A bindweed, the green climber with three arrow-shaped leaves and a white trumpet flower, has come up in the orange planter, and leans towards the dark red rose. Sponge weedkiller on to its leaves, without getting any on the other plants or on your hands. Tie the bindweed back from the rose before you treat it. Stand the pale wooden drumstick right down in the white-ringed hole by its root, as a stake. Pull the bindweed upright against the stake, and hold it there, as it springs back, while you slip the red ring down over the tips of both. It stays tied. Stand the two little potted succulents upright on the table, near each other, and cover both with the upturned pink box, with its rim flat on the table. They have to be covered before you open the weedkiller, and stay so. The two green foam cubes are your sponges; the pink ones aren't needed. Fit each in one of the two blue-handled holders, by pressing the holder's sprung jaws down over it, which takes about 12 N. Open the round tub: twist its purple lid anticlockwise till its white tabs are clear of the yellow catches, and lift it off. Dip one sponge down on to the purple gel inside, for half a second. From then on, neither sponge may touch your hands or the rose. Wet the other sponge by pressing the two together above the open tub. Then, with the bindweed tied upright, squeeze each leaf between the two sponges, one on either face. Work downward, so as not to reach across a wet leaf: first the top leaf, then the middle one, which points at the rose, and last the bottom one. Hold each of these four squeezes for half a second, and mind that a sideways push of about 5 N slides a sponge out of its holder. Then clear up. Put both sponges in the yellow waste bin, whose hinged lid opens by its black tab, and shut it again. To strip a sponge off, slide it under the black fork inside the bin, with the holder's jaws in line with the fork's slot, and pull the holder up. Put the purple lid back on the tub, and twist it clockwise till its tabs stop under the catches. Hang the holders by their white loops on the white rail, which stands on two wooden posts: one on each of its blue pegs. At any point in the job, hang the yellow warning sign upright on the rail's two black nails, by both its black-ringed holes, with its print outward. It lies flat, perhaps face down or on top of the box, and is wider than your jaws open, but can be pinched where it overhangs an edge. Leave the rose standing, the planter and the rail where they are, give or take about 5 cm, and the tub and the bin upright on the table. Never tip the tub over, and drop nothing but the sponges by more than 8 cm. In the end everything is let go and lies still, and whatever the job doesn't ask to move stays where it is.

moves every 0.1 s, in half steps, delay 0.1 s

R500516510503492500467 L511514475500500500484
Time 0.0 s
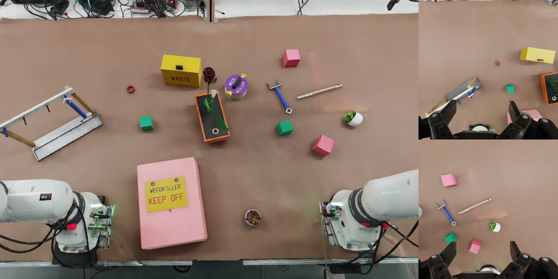C570 R649645405504599491600495492086e639591295 L390625393499600505600501502085e377588276

R502532522508482501467 L523530452500500500484
R503546532511474501468 L532542429500500500485
R503540526510476500483 L532534429
R504540520510474500500 L533534418503496497500
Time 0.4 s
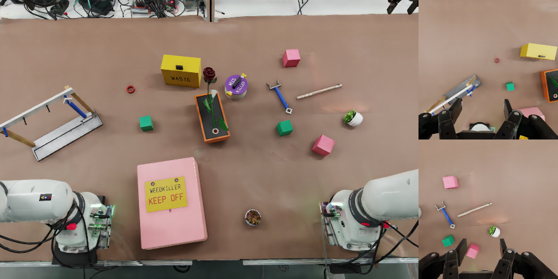C570 R649650409504600494600496499054e639591295 L392629389499600503600501501070e378588273

R504538520511472501500 L535534411506494498500
R505542522514468501500 L539540406505494496500
R504534515511474501500 L533536421506496498500
R505534509513474503500 L535538419506496498500
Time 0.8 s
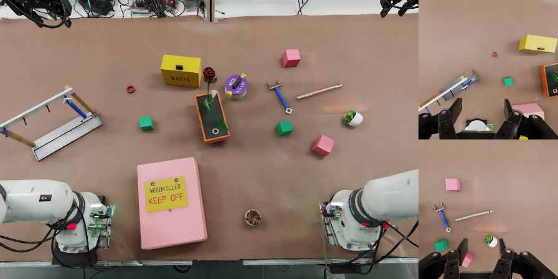C570 R650657414504600500599496512052e639591295 L397635379499600502600501501070e378588263

R505534509513474503500 L536540418506496498500
R505536509514470504500 L541544412505494496500
R503528503512476505500 L534536425506494498500
R500528500511474507500 L533536424506494498500
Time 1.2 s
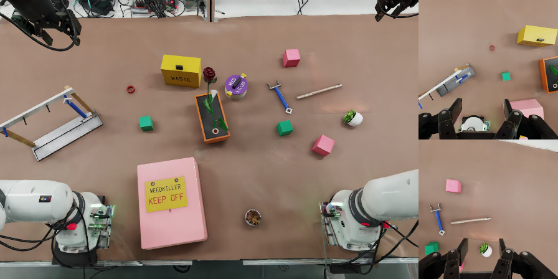C570 R651664418504600505597495524052e639591295 L402641369499600502600501501070e378589253

R498530501512474508500 L535538419506494498500
R498534504513470510500 L540542413505494496500
R497526500512476508500 L533534426507496496500
R497528500513476510500 L533536426507496496500
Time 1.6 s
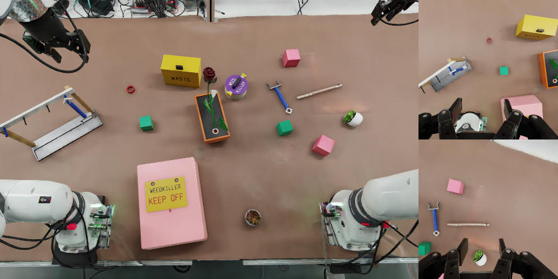C570 R651670421501599510593495536052e640591295 L406646359499600502600501502070e378591243

R494528499513474510500 L534536422507494496500
R496532501515470511500 L539542416506494498500
R497524497512476508500 L532534429506494498500
R497526497510476510500 L534536428506496498500
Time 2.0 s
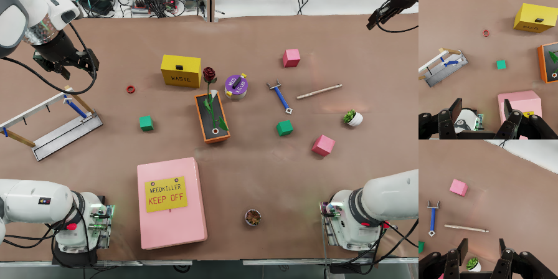C570 R651676423497599515588496547052e640591295 L411652349500600501600500503070e377594235

R496530498512474511500 L535538427507494496500
R496534501513470513500 L540542420507494496500
R498528501512476508500 L532536432507494496500
R501532502510476510500 L531536430509494498500
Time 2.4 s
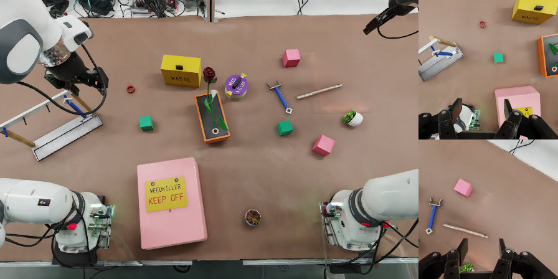C570 R651682424490598519581497558052e641591295 L417658340500600501600500503070e376598228

R498534504510474510500 L531538428507494496500
R498540507512470511500 L537542423507494496500
R499536508510476510500 L532536435507494496500
R500540510510476510500 L530538433509494498500
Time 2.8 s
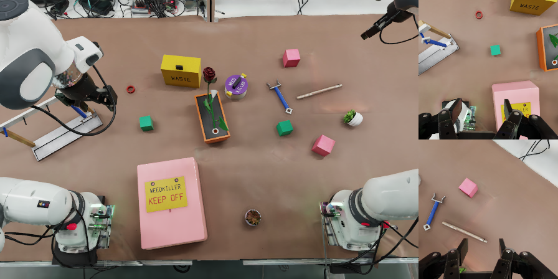C570 R651687424484596521573497568052e641591295 L422664330500600500600500504070e374602221

R499540508509476511500 L532540432507494496500
R499544508510472512500 L537544425507494496500
R501536507508478509500 L530536439507494496500
R504538507508476509500 L529538437507494496500
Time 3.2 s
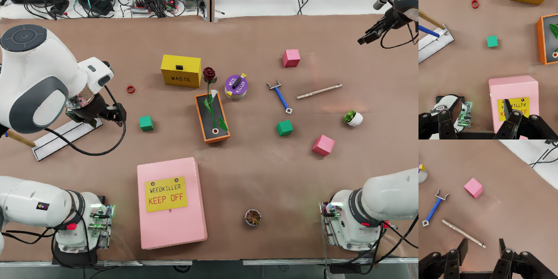C570 R651694424477595522564498577052e642592298 L427670321500600500600500505070e372606215

R501538507509474511500 L530540436507494496500
R498542507510472512500 L535546429507494496500
R499536506509478511500 L530538442507494496500
R500538503507476512500 L528540440510494497500
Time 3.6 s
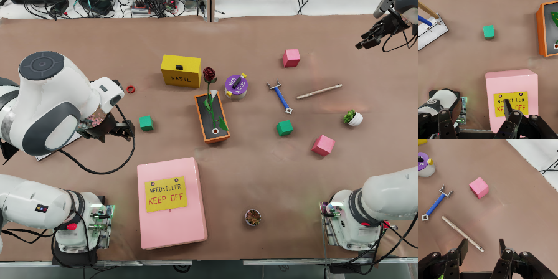C570 R651700424470593521554499584052e643594302 L432676311499600499600501506070e369610211

R496538501507474512500 L530542439509494495500
R493542501507472515500 L535548432507494496500
R493532501506476513500 L528538446507494496500
R493534501506476513500 L526540447507494496500
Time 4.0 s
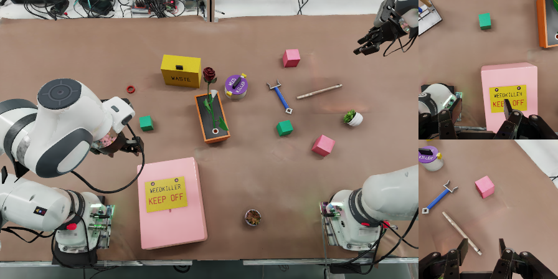C570 R652707423463591520544498590052e644596305 L438683302499600499600501506070e365614207

R491532502504474515500 L531542446509494495500
R491536502506470516500 L536550439506494495500
R492528506504476515500 L526542450507494496500
R494532505504474515500 L526542450507494496500
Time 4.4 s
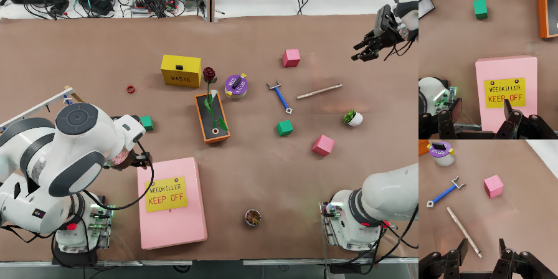C570 R651713421457589516532499595052e646598309 L443690293499600499600501507070e362617206

R493534504504474517500 L529544450508492494500
R490536500505470519500 L535552442508492494500e479544471
R491530505504476517500 L527542454506494495500e481542471
R493532504503476516500 L526546456507494496500
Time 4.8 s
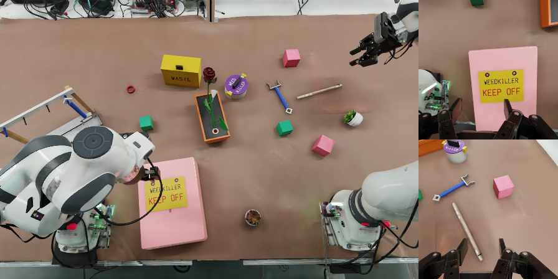C570 R651719419450586510520500598052e648601314 L448697284499600499600501509070e360618205

R491532502503474516500 L527546457507492496500
R490536500502470519500 L535554451506492495500
R491528502503476516500 L527546460506494495500
R494532499503476516500 L528550459505494496500
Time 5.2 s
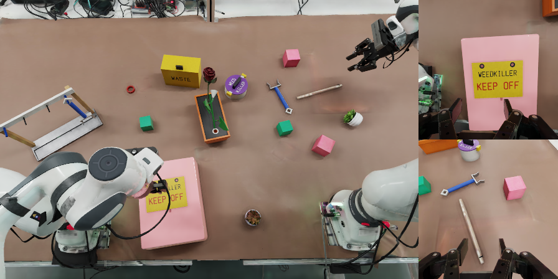C570 R651726417445583503507501600052e651605319 L453705276499600499599501510070e360620203

R495534497502474519500 L530554457505494496500
R491538492502470519500 L536562449502492496500
R495530497501476517500 L530554457500494497500
R495534494500476516500 L530560457499494498500
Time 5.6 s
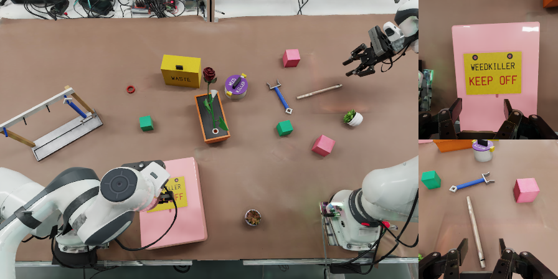C570 R650732414439579496495501600052e654610324 L457713270499600502599500512070e360622202

R497534490500474516500 L532562458496494498500
R497534487499472514500 L534564456496494498500
R500532487499474511500 L534558459494494499500e535484505
R500532490499476511500 L527548470494494499500e535488502
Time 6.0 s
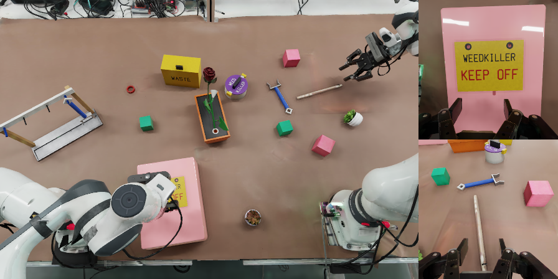C570 R649737412435575489484501599052e657615328 L460722264500600502599500513070e362623201

R498530491499480508500 L523536484496494498500
R498526491499482508500 L519530492496494498500
R499522493499486506500 L516524494496496498500
R499516493499486506500 L515520493
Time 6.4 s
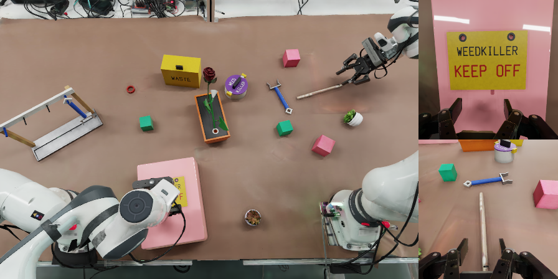C570 R649743410434573483476501597052e659619332 L461728262499600502599501514070e365622201

R501514494499488506500 L515518493
R499512496499488506500 L514518491
R499512496499488506500 L512518493
R499510496499490506500 L513516494
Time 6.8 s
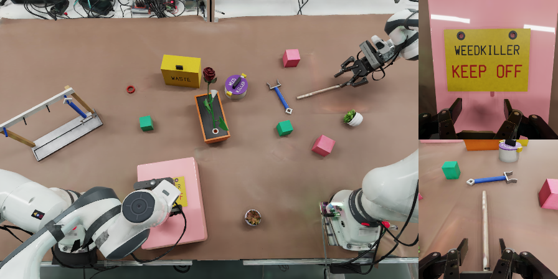C570 R648746409433572481473501596052e659622333 L462730262499600502599501515070e367622201

R500504497501492504500 L512512495
R502500499501494504500 L512508495
R503496500500494503500 L512504495
R503494500500494503500 L512504495
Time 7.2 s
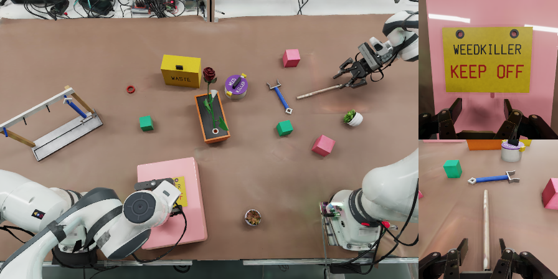C570 R648748408433571479471501596052e660623334 L462732262499600502599501515070e368622201

R503494500500494503500 L512502495
R503494500500494503500 L512502495
R503494500 L512502495
R503496500 L512502495
R503496500 L512502495
R503496500 L512502495
R502496499 L507502496
R502496499 L506502498
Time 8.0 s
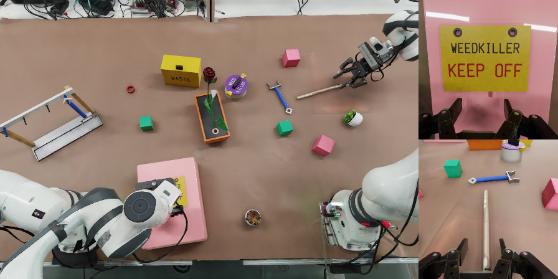C570 R648748408433571479470501596052e660623334 L463732262500600501599500516070e368621201

R503496500
R503496500
hold
hold
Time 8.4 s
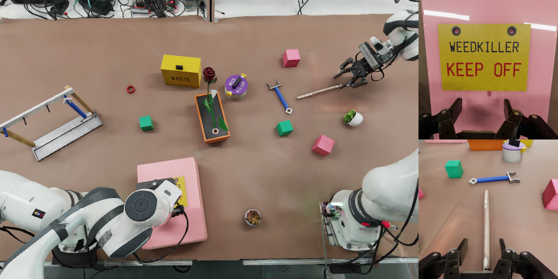C570 R648747408433571478470501595052e660624334 L463732261500600500599500516070e369620202

hold
hold
hold
hold
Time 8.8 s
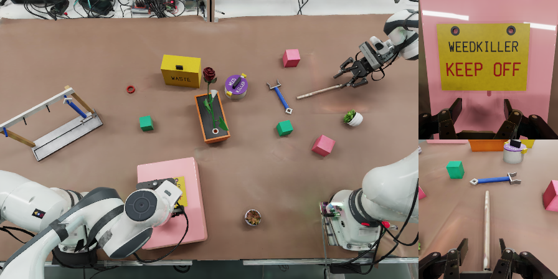C570 R648747408433571478469500595052e661624334 L463732261500600500599500515070e369620202

hold
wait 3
L498504501
L500512500
L498518501
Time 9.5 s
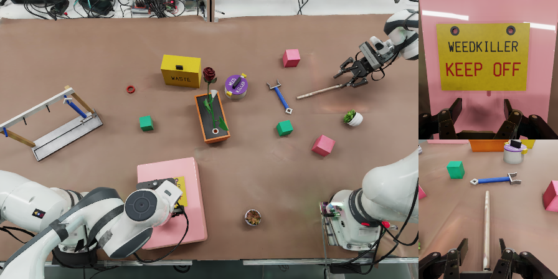C570 R648747408433570477468500595052e661624334 L463732261500600500599500515070e369621202

L498522501
L498522501
L498520501
L500516503
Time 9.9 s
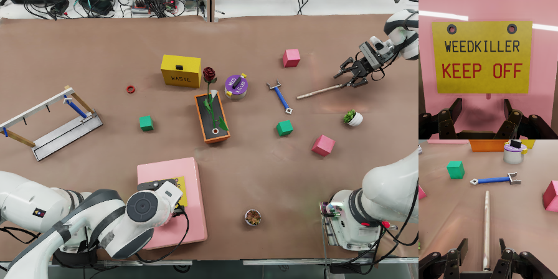C570 R648747408433570477468500595052e661624334 L463735261500600501599500515070e371621201

L498512504
L497508505
L494506505
L492506509
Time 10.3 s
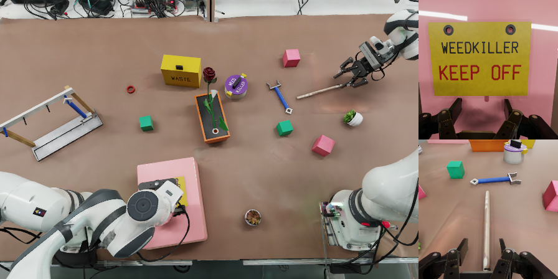C570 R648747408433570477468500595052e661624334 L464736262501600501599499515070e372621201

L490506516
L488506526
L487506534e520498502
L483510540e523496502
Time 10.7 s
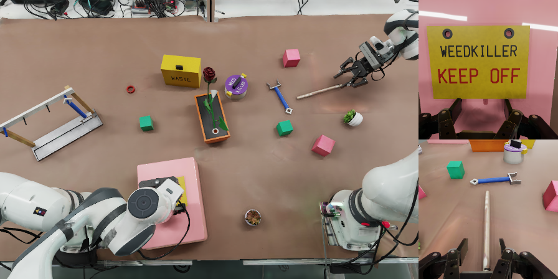C570 R648747408433570477468500595052e661624334 L464736264501600500599499515070e373621201

L482510541
L479512543
L477508545
L476508546
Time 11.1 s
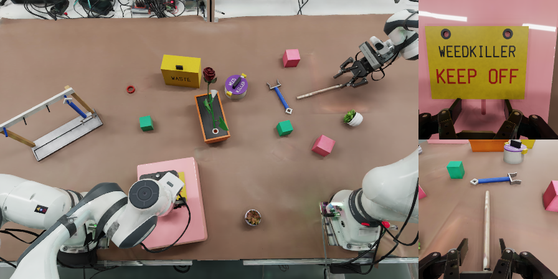C570 R648747408433570477468500595052e661624334 L464736269501600500599499515070e377621201

L474508547
L473506546
L473502546
L470504545
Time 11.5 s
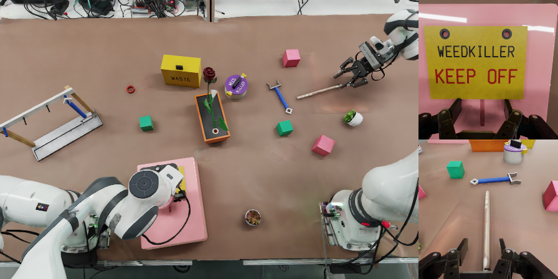C570 R648747408433570477468500595052e661624334 L464736274501600500599499515070e381620202

L470508545
L470512545
L470514545
L470508548e527490511
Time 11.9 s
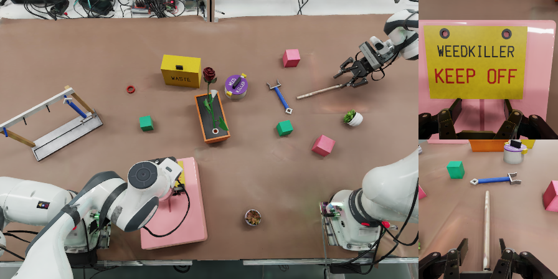C570 R648747408433570477468500595052e661624334 L463736279502600500599498515070e385620202

L468510555
L468512552
L470508543e524488514
L470510543
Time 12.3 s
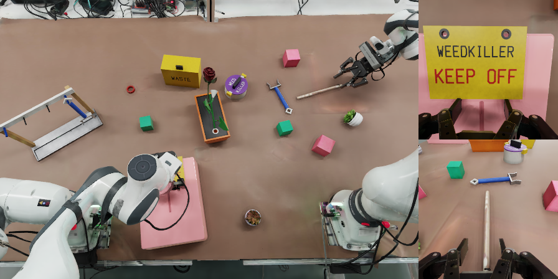C570 R648747408433570477468500595052e661624334 L463736284502600500599498515070e389620203

L471512531
L472514523
L474512522e510492510
L472510526e513492510
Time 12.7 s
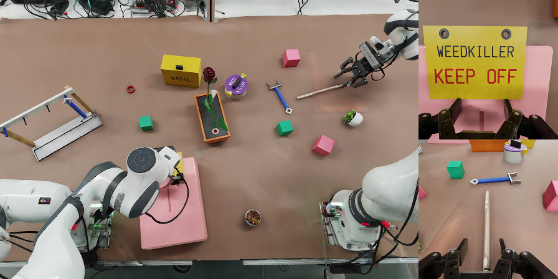C570 R648747408433570477468500595052e661624334 L462736288502600500599498516070e392619204

L470506527
L472508523
L473510514
L474504509e499492506
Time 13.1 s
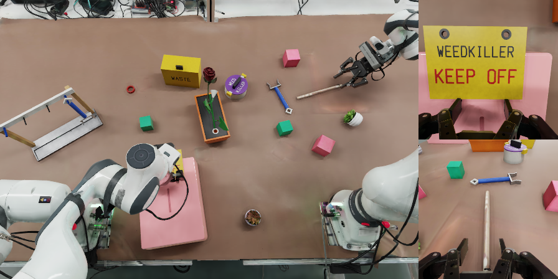C570 R648747408433570477468500595052e661624334 L462736291502600500599498516070e394619205

L475504508e499492506
L500500500500500500500
hold
hold
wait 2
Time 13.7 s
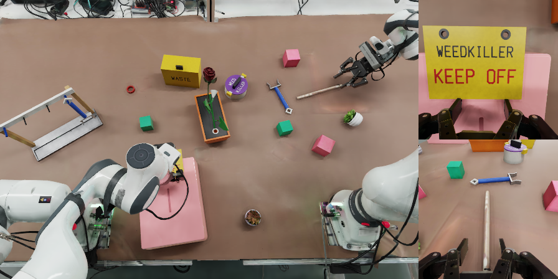C570 R648747408433570477468500595052e661624334 L462736291503600500599497516070e394619205

Le500504497
Le500504497
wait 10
R494514499 L498472491500502500500
R489528499500502500500 L499442486500504497500
R487538500 L500418487502506496500
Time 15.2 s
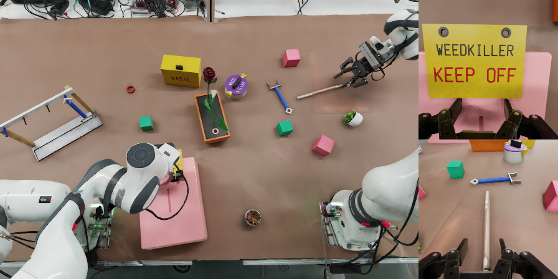C570 R648747408433570477468500595052e661624334 L462735290503600498599497515070e393619205

R484550503500504500500 L497398500507514484500
R481558505 L493392511511522475500
R481560508 L484396524514530467500
R482560510 L474402532515534464500
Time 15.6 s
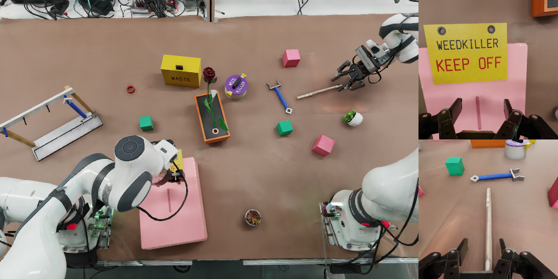C570 R647752407434571477469502595052e660625335 L465722288512599495599488508070e384616205

R485546513504504505500 L471412540511534463500
R487532516504504505500e520524509 L472418541508534460500
R488520517505504506500e521518503 L476426543504534461500
R490512516505504506500 L479432543500532459500
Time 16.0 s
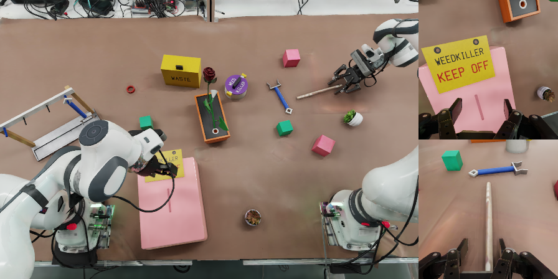C570 R645757406435572477469502595052e660627337 L463709293529595493595470490070e374616205

R497512513502502506500 L483440542497532459500
R499512511502502506500 L486448543494532458500
R498512510 L487460547490532459464
R498512510 L490470550485534460464
